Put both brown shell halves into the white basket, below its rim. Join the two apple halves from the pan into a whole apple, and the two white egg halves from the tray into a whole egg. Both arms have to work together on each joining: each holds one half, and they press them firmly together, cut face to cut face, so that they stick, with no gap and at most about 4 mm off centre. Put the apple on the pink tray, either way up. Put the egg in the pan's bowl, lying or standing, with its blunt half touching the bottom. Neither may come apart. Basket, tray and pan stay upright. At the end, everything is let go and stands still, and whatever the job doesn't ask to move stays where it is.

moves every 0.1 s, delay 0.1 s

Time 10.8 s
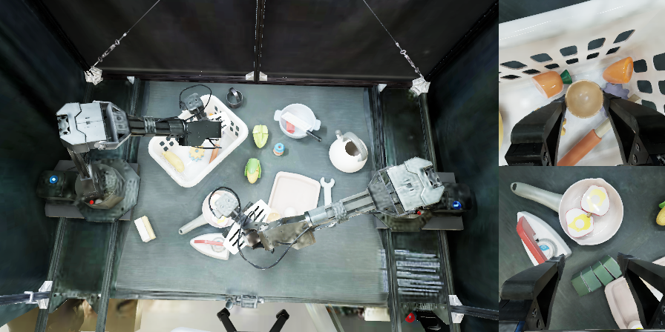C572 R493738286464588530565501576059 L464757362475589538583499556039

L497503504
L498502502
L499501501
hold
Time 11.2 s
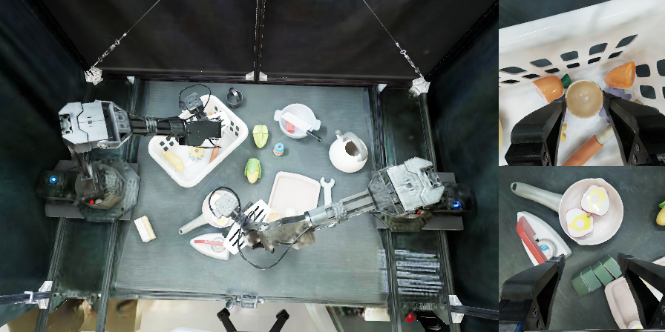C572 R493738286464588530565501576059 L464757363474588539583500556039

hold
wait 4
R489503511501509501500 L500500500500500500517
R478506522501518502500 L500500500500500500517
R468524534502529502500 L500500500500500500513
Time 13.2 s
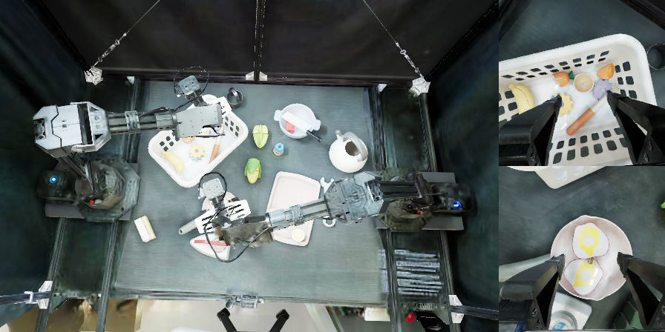C572 R480751300480585548593501537059 L465730360471588538582502558054

L506492498
L506493498
L506493498
L505494498
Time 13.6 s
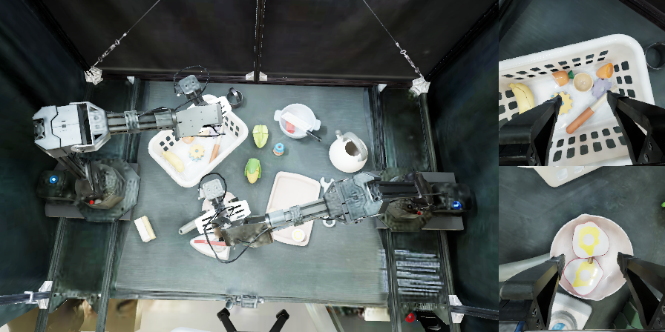C572 R480752299480585548593501537059 L465729360472588538582501557054

L503497498
L501498500
hold
hold
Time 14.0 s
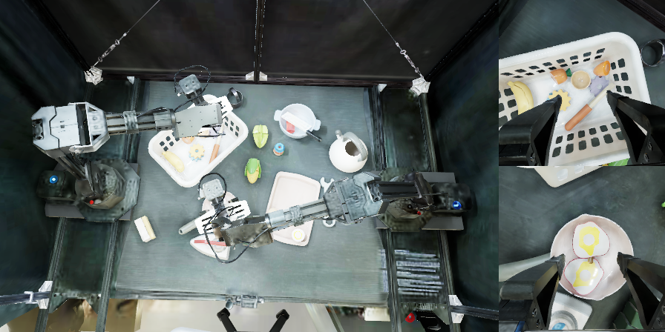C572 R480752299480585548593501537059 L466728359473588539582500557054

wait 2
R500506503499501500500
R500512505499503501500
R499518507
R500523509
R502521511
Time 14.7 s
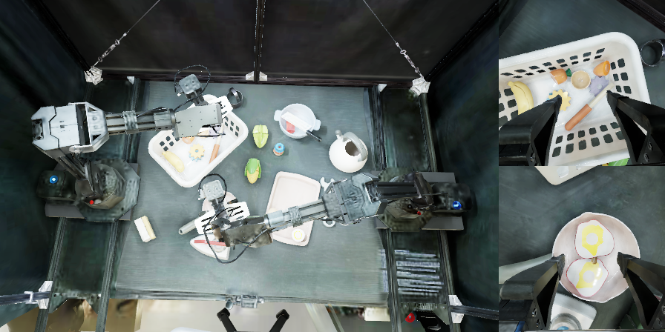C572 R479755299479586547593503536059 L466728359473588539582500557054

R502518511
R502512509
R503508507
R503505506
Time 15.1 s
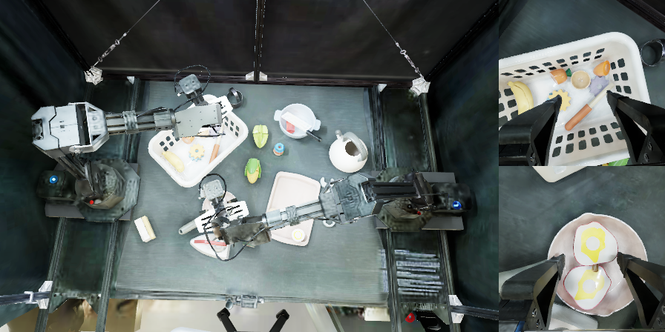C572 R479759300479586547593503535059 L466728359473588539582500557054

R503505506
R503505506
R503503506
R503503505
R501502503
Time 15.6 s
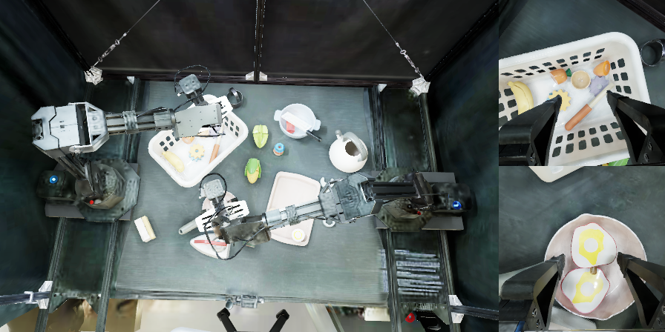C572 R479760301480586548594502535059 L466728359473588539582500557054

hold
hold
hold
hold
R500500500500500500470
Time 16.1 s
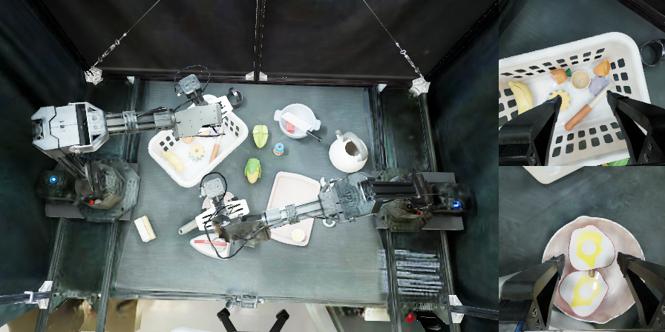C572 R480761302480586548594502535059 L466728359473588539582500557054

R500500499500500501470
R500500500500500500479
R500499500500500500479
R500498500500500500479
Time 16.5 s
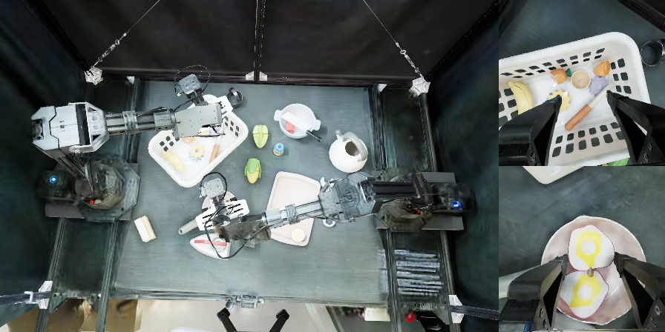C572 R480761302480586548594502535051 L466728359473588539582500557054

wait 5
R500498500
R500489499
R500481500
R502467499500499500490
R503454499502498501490
R517456498507496497490
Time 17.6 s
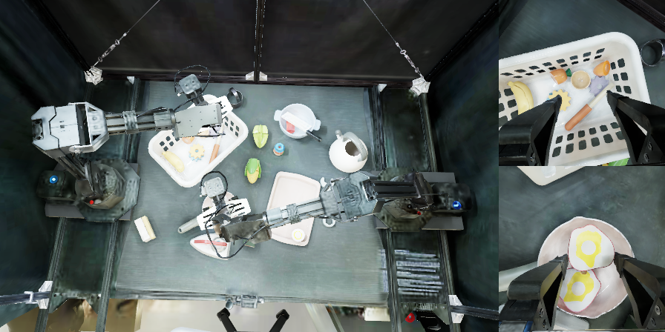C572 R481759302483586548594499535051 L466728359473588539582500557054

R530461497512493493490
R540470493515490489490
R544474492516489487490
R546475494517489487490 L505500495499502500505
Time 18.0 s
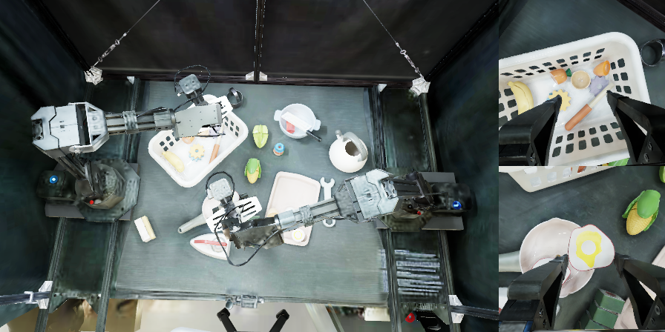C572 R492746303488580559590484541051 L466728359473588539582500557054

R546475496518489487490 L509500490499504500505
R546475497519489487490 L525500471498512500500
R545477497519489487490 L539501454497519500500
R545477497520488487490 L549502442496523500500
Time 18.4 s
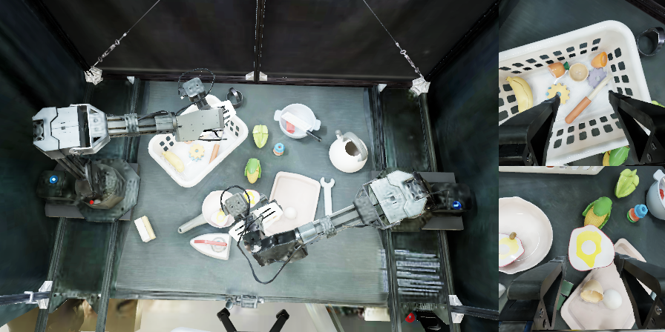C572 R508738302492568573579460546051 L471727354477589540587500550058

R546477497521487487490 L550502440495523499500
R546478498522487487490 L550502441495521498500
R545477497522486488490 L550503441496520498500
R545478497523485487490 L551502441496519497500
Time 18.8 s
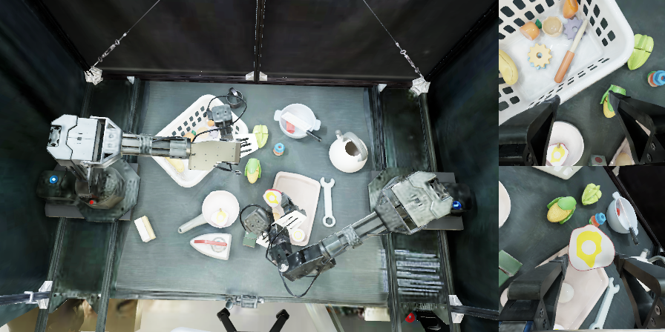C572 R522732301490552585565439545051 L486727336488591540596501527058

R545478498525484487490 L550502440496518496500
R545479497526483488490 L550503440495517495500
R545479497527481488490 L550505440495516495500
R545479497530479488490 L549509440495515495500
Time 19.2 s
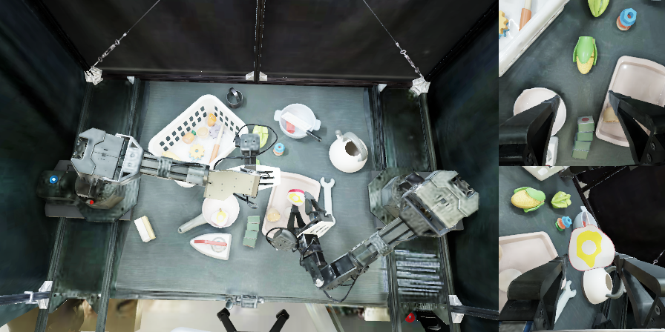C572 R540723301478526594543416533051 L505728313502593536600497503058

R544479497531477488490 L548513441495515496500
R540481497531477489490 L540530450496513500500
R536483497530477491490 L531546460497511504500
R523489499520485495490 L518545477498507506500
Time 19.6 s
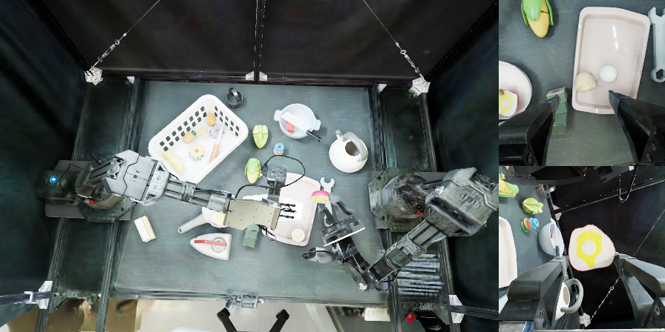C572 R554716300455498589523403510051 L520736294509595530599495487058

R512495500511492497490 L508536489499504506500
R504499502506497499490 L503517495500502503500
R502500501504499499490 L502506497
L502499498
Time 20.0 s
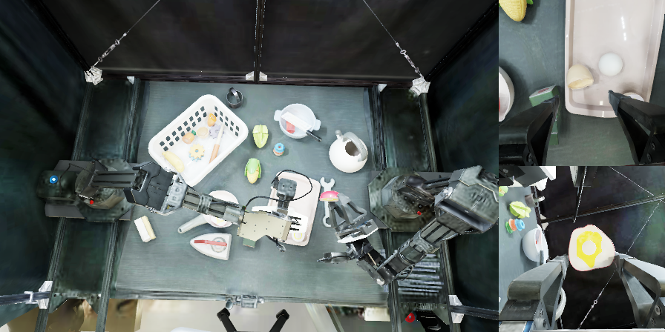C572 R558714299446490584520402501051 L523748290504595530598501482058

R502501500 L502498498
R502501500 L502497498
R501501499 L501498498
L501499498
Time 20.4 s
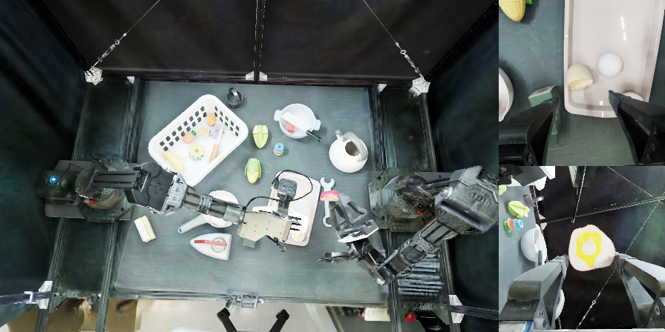C572 R559714300446489583519402500051 L523748290504595530598501482058

L501499498
L501498498
hold
hold
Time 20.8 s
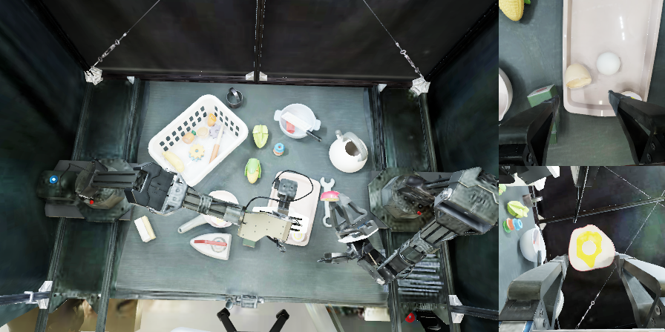C572 R559714299446488583519402499051 L524747290505595529598501481058

hold
hold
L499503501500494500490
L497507502500488500490
L496512503500482500494
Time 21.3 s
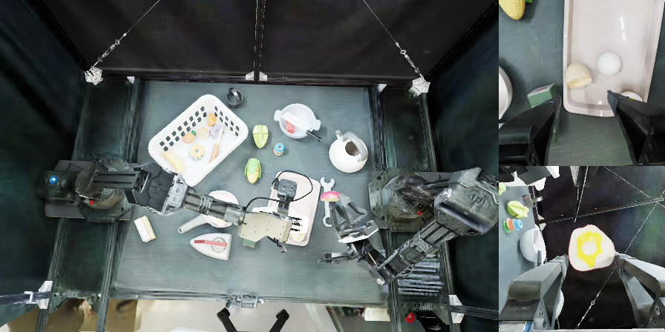C572 R559714299446488583519402499051 L523748290504595530599501485052

L496514504500480500500
L497520508500486500500
L498525511500493500500
L499525513500496500500
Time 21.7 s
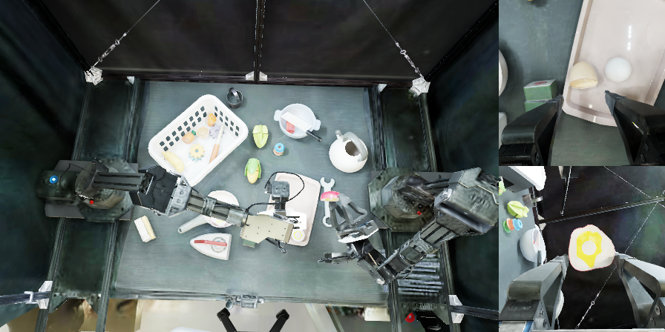C572 R559714299446488583519402499051 L522753290499595530600500502049

L498523513
L497515510
L497510508
L497506507
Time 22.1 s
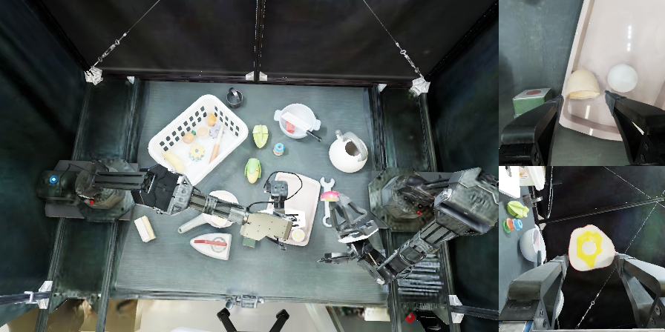C572 R559714299446488583519402499051 L523758292500596529600499504049

L497505506
L497504506
L497504506
L498504505
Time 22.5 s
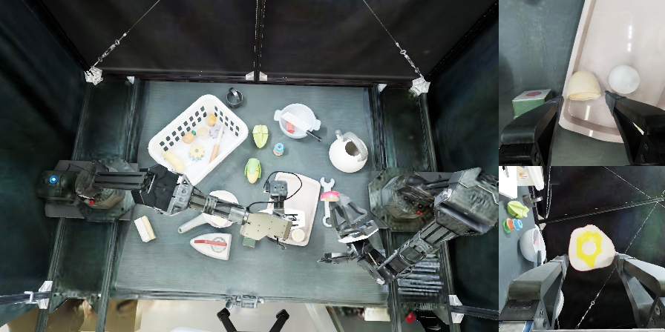C572 R559714299446488583519402499051 L522759292499596529600499504049

L499502503
hold
hold
hold
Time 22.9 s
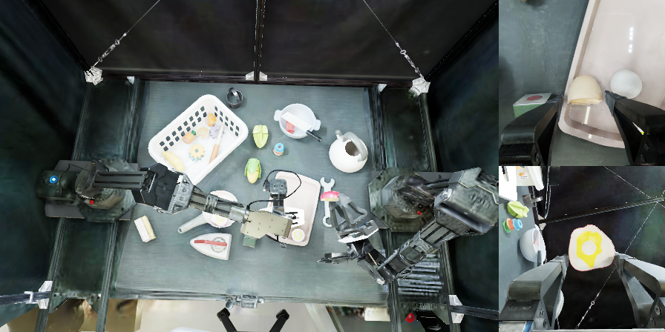C572 R559714299446488583519402499051 L522760293498596530600500505049

L500500500500500500473
L500500500500500500473
L500500500500500500484
L500500500500500500484
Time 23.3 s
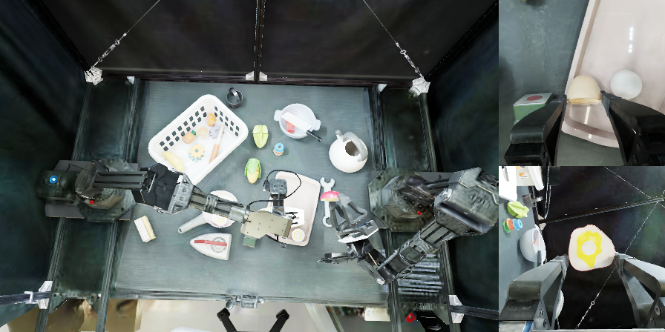C572 R559714299446488583519402499051 L522760293498596530600500505039

L500500500500500500484
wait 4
L500499499
hold
L499491498
L500483495
L501469491501500498490
L503458488502500495490
L501449491509499481490
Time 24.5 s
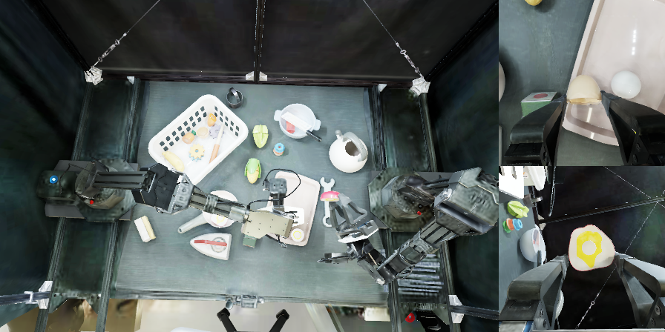C572 R559714299446488583519402499051 L521757294496595531600502507039

L500443496516498469490
L497444498515501462490
L494449501513505461490
L491452506506509461490
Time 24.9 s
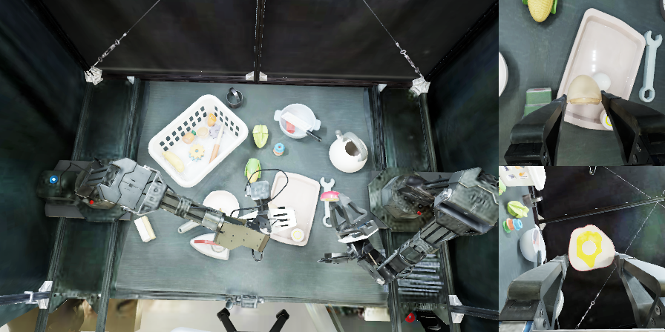C572 R559714299446488583519402499051 L520741293526585545594467509039

L488454509502512461490
L484459512496513465490
L480466511493515470490
L475474514488515476490
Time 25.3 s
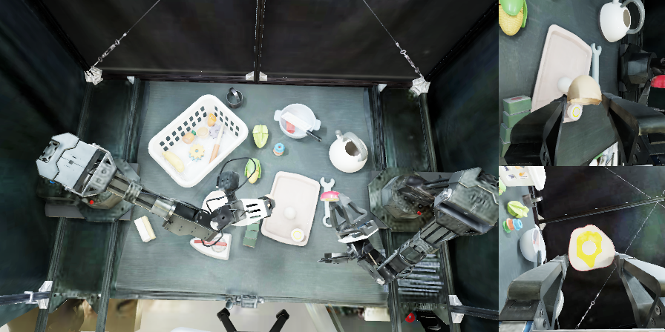C572 R559714299446488583519402499051 L516726297565565540569428504039

L471480519485515479490
L470487523482512485490
L469491520482511489490
L467496520480509494490
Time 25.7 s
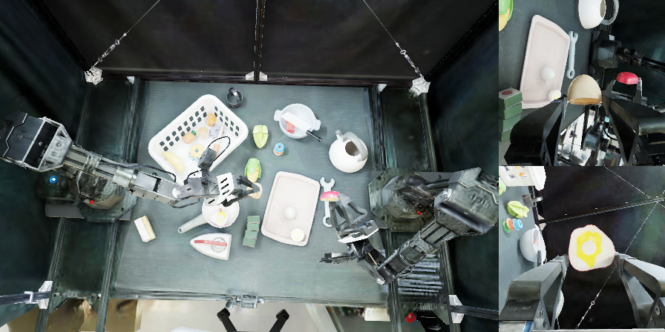C572 R559714299446488583519402499051 L506718304584552516550415514039

L465499521480508498490
L471501519483506501490
L478503513487503504490
L476505512487503508490
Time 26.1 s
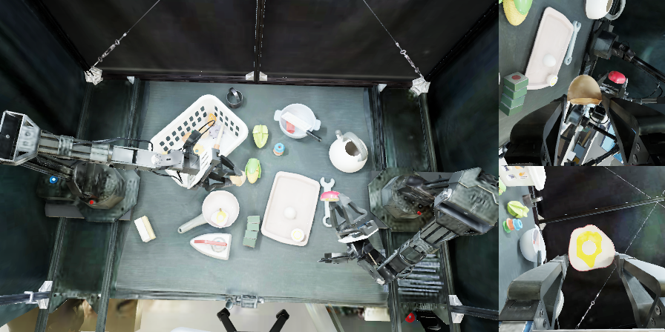C572 R559714299446488583519402499051 L495716312586550498548419533039

L470507516487502514490
L466508524487501517490
L465508525489498521490
L468504524489496524490
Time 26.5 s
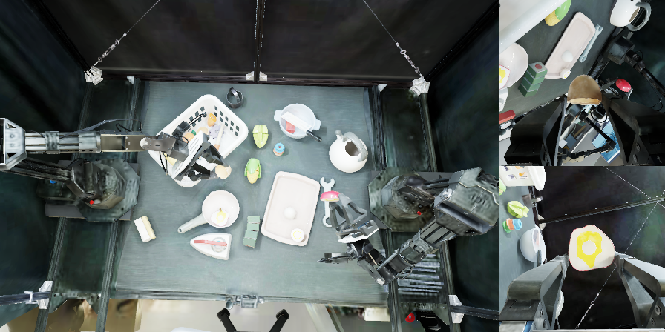C572 R559714299446488583519402499051 L484718318577562488560436548039

L468503524492494528490
L467504526494493532490
L467508526498491537490
L469511526500489540490
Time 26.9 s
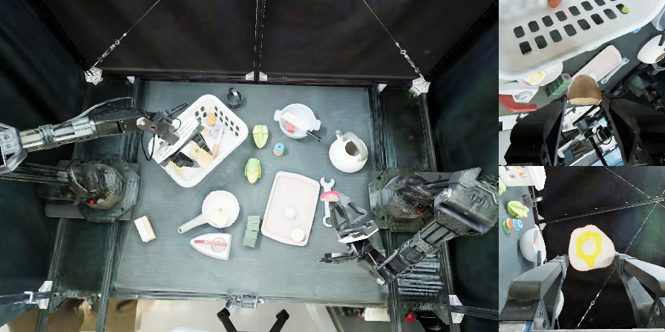C572 R559714299446488583519402499051 L471720326552584486572465560039

L472518523504488541490
L475525520506489541490
L486540511505495527490
L495553504503499514490
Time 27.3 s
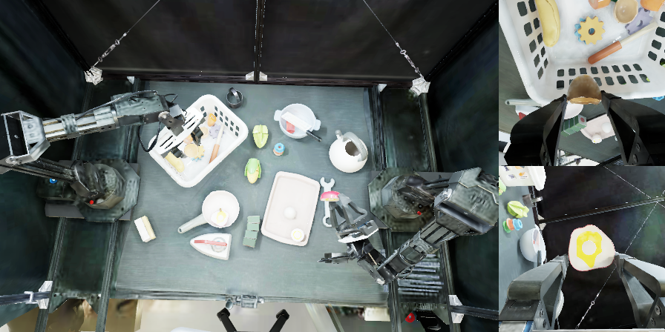C572 R559714299446488583519402499051 L461727334509599495569497572039

L500561501501501505490
L501565497500501503490
L500554497
L499543496
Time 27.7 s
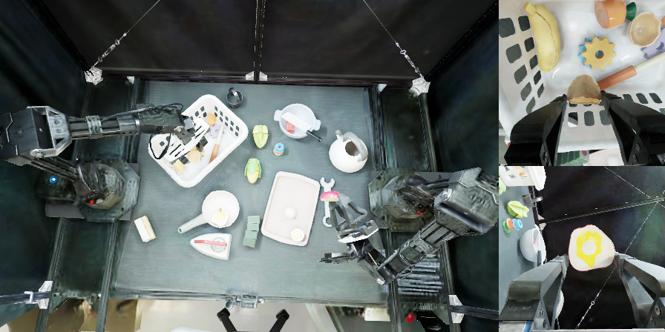C572 R559714299446488583519402499051 L460744336503600498569500573039

L499529496
L499521496
L499513496
L498509496
